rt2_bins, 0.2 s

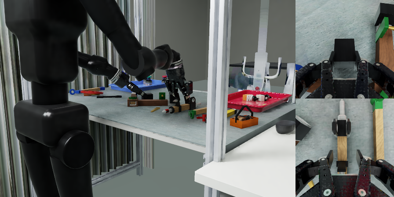R 470 -223 50, 35 -3 -94, -9 -100 0, 51. L 505 42 37, 69 -43 -58, -54 -84 0, 41. Camera -503 -952 289, 71 68 -19, 69 -72 -1

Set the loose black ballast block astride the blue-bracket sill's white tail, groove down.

0 128 128 128 128 128 128 109 126 128 149 129 129 128 254
